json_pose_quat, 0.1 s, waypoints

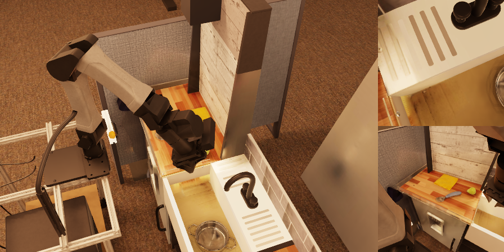R 264 -194 67, 51 -19 -84, -39 -92 -3, 21. Camera 43 -843 990, 22 64 -73, 95 -32 0
{"arm": {"position": [0.264, -0.194, 0.067], "rotation": [0.041, 0.939, -0.196, 0.278], "gripper": 0.021}}

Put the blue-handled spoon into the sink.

{"arm": {"position": [0.261, -0.074, 0.068], "rotation": [0.126, 0.866, -0.360, 0.323], "gripper": 0.022}}
